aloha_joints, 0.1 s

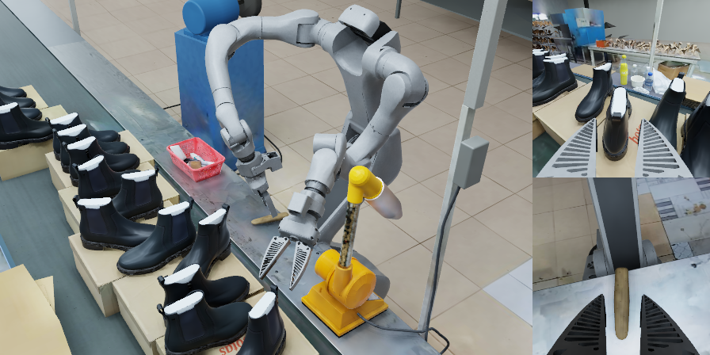R joints 25 -27 -128 -99 11 15 57, 310 -35 68, -32 7 -95, 22 98 0, 60. L joints 55 -17 -15 -131 40 75 -14, 619 455 291, 77 44 -47, 50 -87 0, 70. Camera 1226 1317 1312, -46 -69 -56, -83 55 0
[0.962, -0.300, -0.268, -2.284, 0.701, 1.305, -0.240, 0.59, 0.428, -0.466, -2.226, -1.734, 0.195, 0.265, 0.994, 0.50]

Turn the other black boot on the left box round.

[0.962, -0.300, -0.268, -2.284, 0.701, 1.305, -0.240, 0.58, 0.379, -0.448, -2.237, -1.686, 0.161, 0.276, 0.963, 0.46]
